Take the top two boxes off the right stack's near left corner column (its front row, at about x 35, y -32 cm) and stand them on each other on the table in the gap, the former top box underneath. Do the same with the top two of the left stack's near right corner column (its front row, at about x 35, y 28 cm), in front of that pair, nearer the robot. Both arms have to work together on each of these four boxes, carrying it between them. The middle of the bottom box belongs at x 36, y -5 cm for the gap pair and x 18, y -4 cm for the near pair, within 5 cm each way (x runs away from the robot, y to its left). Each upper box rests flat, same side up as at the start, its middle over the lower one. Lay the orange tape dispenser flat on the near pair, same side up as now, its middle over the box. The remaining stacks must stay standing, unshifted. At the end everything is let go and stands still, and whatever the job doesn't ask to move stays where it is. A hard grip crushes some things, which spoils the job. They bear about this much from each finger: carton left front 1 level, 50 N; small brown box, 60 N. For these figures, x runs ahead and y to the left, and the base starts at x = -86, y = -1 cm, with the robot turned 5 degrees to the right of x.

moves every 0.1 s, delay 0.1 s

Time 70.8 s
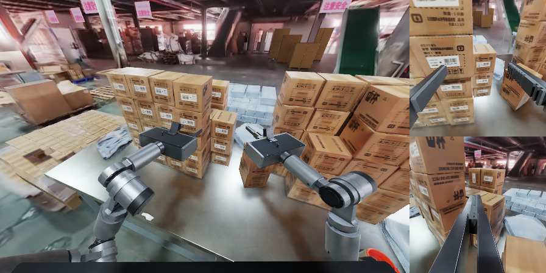C536 R543574369466504594594500534000e596632273 L488574368542521588591499458077e428621286 E500536

B496506520
B495506520
B495506520
B496504515
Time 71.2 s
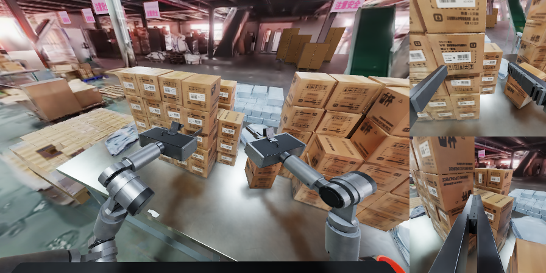C536 R542574367466504594594500534000e596632271 L488574366542521589591499458077e428621284 E500536

B498503509
hold
hold
hold
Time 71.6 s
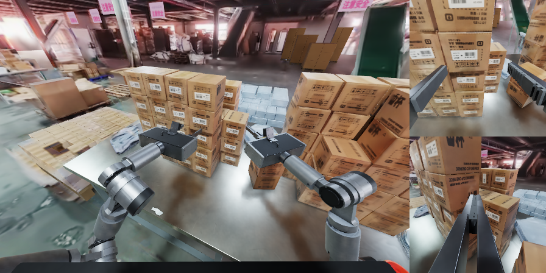C536 R543572367466504594594500534000e596630272 L488573366542521588590499457077e428619285 E500536

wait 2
R500493508 L500494503500501500500
R500487516 L500487507
R500478527 L500478511
R500471536 L500471515e515478517
